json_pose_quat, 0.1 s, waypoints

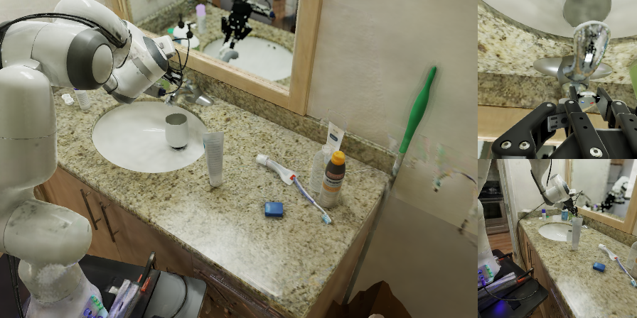R 741 -19 118, 55 -19 -81, 31 95 -2, 29. Camera -371 -501 952, 69 16 -71, 23 -97 0
{"arm": {"position": [0.741, -0.019, 0.118], "rotation": [0.299, 0.146, 0.941, -0.056], "gripper": 0.029}}

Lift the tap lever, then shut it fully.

{"arm": {"position": [0.725, -0.011, 0.091], "rotation": [0.284, 0.149, 0.946, -0.045], "gripper": 0.000}}
